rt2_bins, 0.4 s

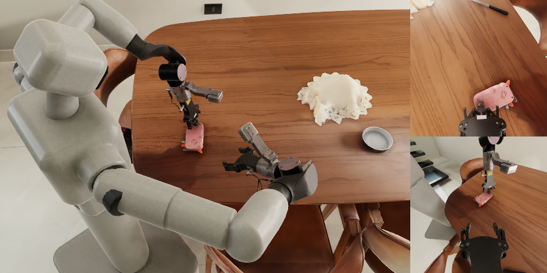R 393 -191 155, -7 82 -57, 100 8 1, 69. L 437 76 40, 16 -28 -95, -87 -49 0, 2. Camera -85 -644 1162, 37 46 -81, 78 -62 0

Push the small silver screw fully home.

0 128 128 128 128 128 128 0 128 127 127 129 128 128 255
